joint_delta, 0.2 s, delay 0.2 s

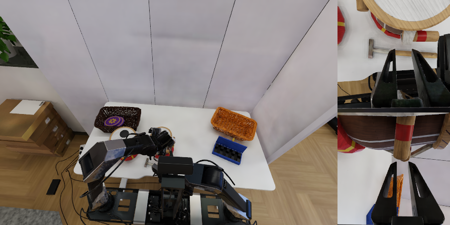R joints 76 129 -38 -60 -67 -62, 248 3 128, 98 9 -18, 18 2 98, 16. L joints -54 106 -75 41 19 -49, 241 80 181, 45 -5 -89, -6 -100 3, 23. Camera -130 13 928, 65 2 -76, 6 -100 2

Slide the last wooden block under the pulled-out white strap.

R500497502500500499487 L498501495494504500499
